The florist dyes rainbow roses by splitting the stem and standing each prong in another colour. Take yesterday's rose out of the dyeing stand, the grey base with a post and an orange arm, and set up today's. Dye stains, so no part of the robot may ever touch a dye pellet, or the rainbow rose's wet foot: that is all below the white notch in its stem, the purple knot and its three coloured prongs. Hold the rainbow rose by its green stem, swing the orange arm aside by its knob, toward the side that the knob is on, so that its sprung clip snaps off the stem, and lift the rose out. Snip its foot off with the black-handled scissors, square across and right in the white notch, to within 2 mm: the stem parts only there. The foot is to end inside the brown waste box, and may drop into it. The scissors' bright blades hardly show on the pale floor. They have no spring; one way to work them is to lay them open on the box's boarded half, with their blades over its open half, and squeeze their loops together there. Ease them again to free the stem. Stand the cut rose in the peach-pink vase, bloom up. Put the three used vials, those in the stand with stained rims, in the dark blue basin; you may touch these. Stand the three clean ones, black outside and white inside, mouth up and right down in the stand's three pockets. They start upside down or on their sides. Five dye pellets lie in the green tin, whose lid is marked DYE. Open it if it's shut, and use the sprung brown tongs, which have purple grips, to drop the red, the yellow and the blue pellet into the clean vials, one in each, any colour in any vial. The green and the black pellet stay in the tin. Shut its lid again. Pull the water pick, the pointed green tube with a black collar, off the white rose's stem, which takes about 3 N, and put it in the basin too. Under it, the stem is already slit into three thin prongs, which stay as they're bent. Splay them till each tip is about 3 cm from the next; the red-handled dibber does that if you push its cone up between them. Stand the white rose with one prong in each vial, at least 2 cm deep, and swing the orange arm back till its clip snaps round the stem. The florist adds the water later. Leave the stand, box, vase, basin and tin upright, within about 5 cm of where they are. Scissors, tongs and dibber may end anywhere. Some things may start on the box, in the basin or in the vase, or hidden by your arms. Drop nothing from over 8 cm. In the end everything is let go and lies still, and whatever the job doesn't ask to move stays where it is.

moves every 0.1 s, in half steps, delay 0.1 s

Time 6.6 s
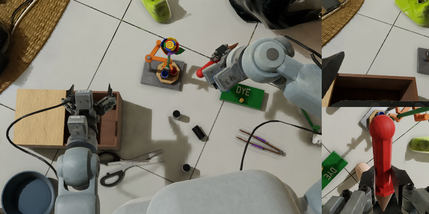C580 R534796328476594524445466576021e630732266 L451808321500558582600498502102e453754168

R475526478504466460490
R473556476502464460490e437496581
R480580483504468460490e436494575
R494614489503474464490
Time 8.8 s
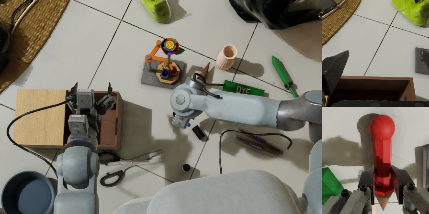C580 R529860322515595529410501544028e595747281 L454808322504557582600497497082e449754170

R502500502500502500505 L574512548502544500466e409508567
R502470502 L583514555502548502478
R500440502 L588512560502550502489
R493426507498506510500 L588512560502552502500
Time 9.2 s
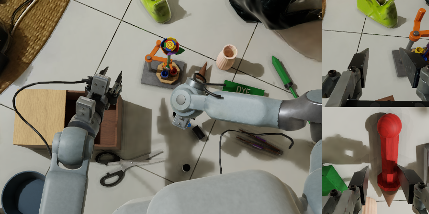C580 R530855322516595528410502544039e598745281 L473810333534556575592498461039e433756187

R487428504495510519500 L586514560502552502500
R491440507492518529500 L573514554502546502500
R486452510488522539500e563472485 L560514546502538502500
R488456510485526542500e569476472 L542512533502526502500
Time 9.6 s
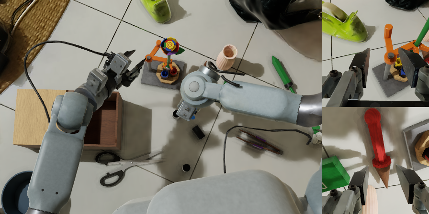C580 R527845322503598522416490553039e607741281 L488812342555555562576499434039e425758206

R492454513485530544500 L529510525500518500500
R488454510485530546500 L515506510500510500500
R492456511487530547500 L501502504
R490456511485530546500
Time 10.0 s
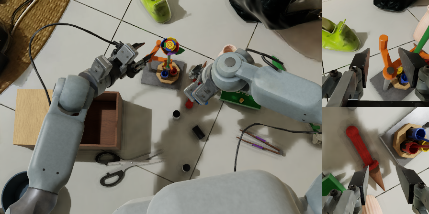C580 R524835324473596513435472571039e620737273 L493813346561555556568500427039e424758217

R495456509485530546500
R494456513485530544500
R498460510483530544500
R496460514485532546500
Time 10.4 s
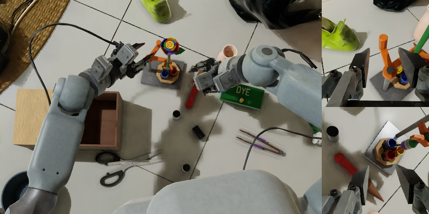C580 R520823326441580511467464587039e629735261 L493813346561555556568500426039e424758217

R502464512485532544500
R498462510483530544500
R498462512483530544500
R500462512483530544500
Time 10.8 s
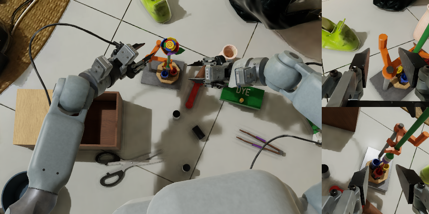C580 R518813329420557519500469595039e632736252 L493813346561555556568500426039e424758216

R498464510483530544500
R497464510483530544500e488526448
R495464507483530544500e482530447
R497468508486528540500
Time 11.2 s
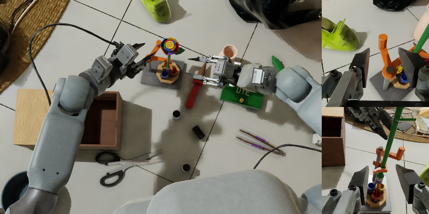C580 R517805331411535530525483595039e632739244 L493813346561555556568500426039e424758216

R499472508486524536500
R499480506490516525500
R501488504494510515500
R501492506499506508500
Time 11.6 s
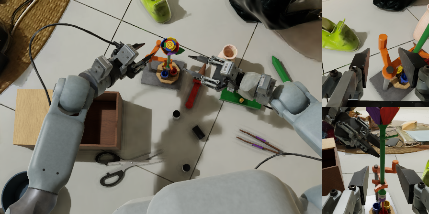C580 R516800332410518540541499591039e629743237 L493813346561555556568500426039e424758216

hold
hold
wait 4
R480504511
R459508520
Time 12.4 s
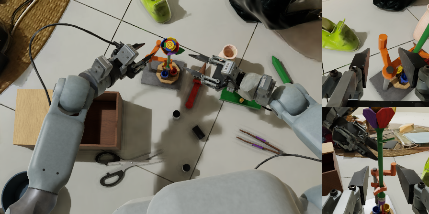C580 R516799333411516542543500590039e627745236 L493813346561555556568500426039e424758216

R443508526
R443510528
R450510525
R458508522
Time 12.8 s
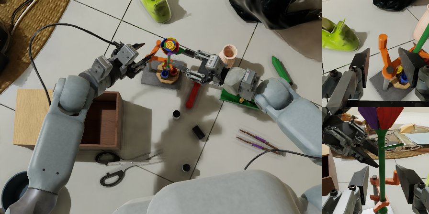C580 R506801338411515542543500590039e620750240 L493813346561555556568500426039e424758216

R478506513
R493502505
hold
hold
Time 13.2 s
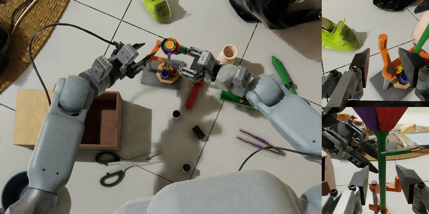C580 R502802340411515542543500590039e617752242 L493813346561555556568500426039e424758217

hold
R500500500498500500461 L512512512
R500500500498500500461 L525524522
R500498500500500500473 L532530527
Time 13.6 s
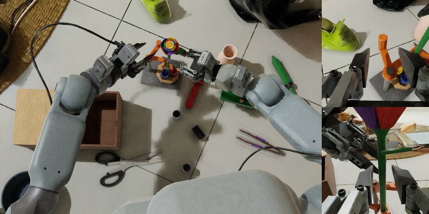C580 R502802340411516542543500590018e617752243 L495814347562555556567500426039e425758218

R498496500500500500492 L530532529
R498496500500500500492 L526526526
R498496500502500502492 L521522523
L510512514
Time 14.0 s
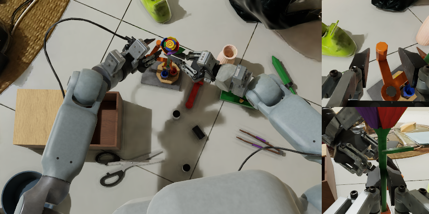C580 R502802340411516542543500590009e617752243 L501820352562555556567500426039e430760223

L501506506
L497502504
hold
hold
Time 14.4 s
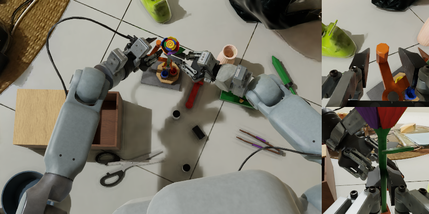C580 R502802340411515542543500590009e617752242 L502821353562555556567500426039e431761225

hold
hold
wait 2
L500498500498500500475
L500500500498500500475
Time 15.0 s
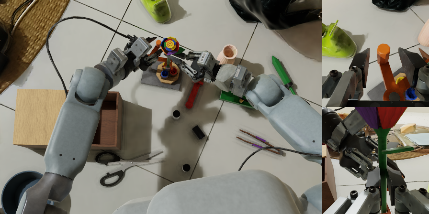C580 R501802340411515542543500590009e617752242 L502821353561556556568500426035e431761225

L502498500500500500483
hold
hold
hold
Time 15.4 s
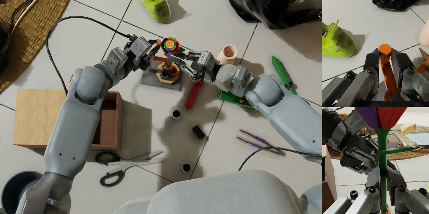C580 R501802340411515542543500590009e617752242 L502821353561556556568500426016e432761225

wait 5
L498500502500494500500
L493500505500488500500
L491500507500484500500
L489500506500484500500
L489498506500484498500
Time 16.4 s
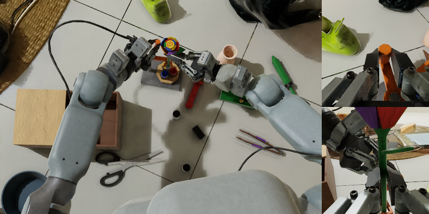C580 R502802340411515542543500590009e617752242 L501821354556556562574500433016e434762222

L485498508500484500500
L483500507500484500500
L480500509500482500500
L476500511500480502500
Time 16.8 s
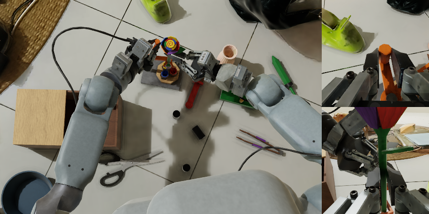C580 R502802341411515543543500590009e617752242 L500821355550556566580499440016e437763218

R499502496 L474500510500480502500e506502485
R499502496 L470500510502478502500e506502485
L472500508502478502500
R501500504 L484502502500480500500
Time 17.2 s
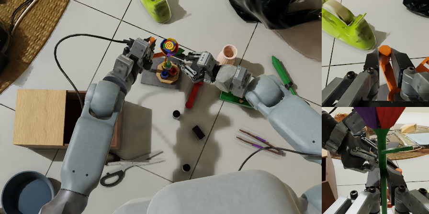C580 R501802340411515542542500591009e617752242 L496821357539556573588500453015e441764215

R503498505 L482502499500480500500
R503498505 L480502499500480500500
R503500505 L480502499498480500500e506500489
R503500505 L480502499498478500500e499500492
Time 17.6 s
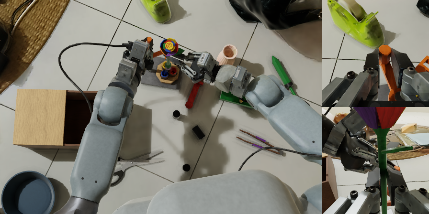C580 R501802339410515542542500591009e617752242 L493820357527555579595499468015e447766210

R503500505 L482502497500480502500
R503500505 L483502495500480502500
R503500505 L481502495500480500500
R503500505 L481502495500480500500e503500494
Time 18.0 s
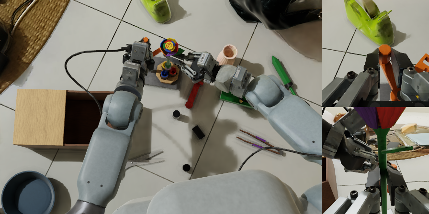C580 R501802340411515542542500591009e617752242 L490820357517556581598499480015e450766209

R503500505 L481504495500480500500e494500499
L483504495500480502500
L483504493500480502500
L483504491500480502500e504500501
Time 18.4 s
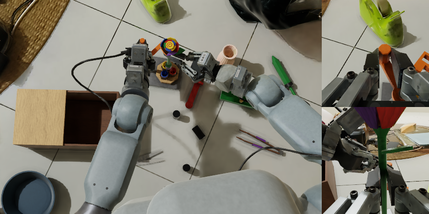C580 R502802340411515542543500590009e617752242 L487820356505555583600499495015e452767208

L481504491500480500500e491500507
L490504497500492502500
L494504499
L494504499
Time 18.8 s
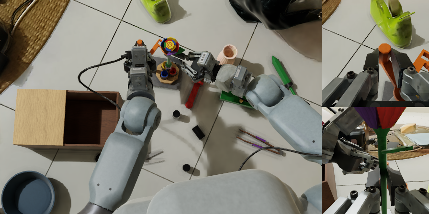C580 R502802340411515542543500590009e617752242 L485820355496555583600499505016e453767208

L494504499
L494504499
L494504499
L494504499
L494504499
L496504499
L496504499
L496504499498498500540
L496504499498498500540
L500498502500500500537
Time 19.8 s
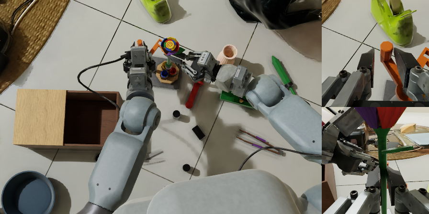C580 R502802340411515542543500590009e617752242 L484821354496556583600500505036e453767208

L502498502502500500518
L502496502502500500507
hold
hold
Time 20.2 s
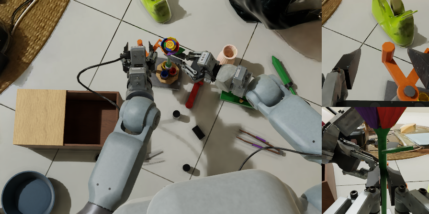C580 R502802340411515542543500590009e617752242 L484821355496556583600500505062e453767207

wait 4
L503480480
L502460458
L496456449497494495500e471490463
L485458449495488491500e472490469
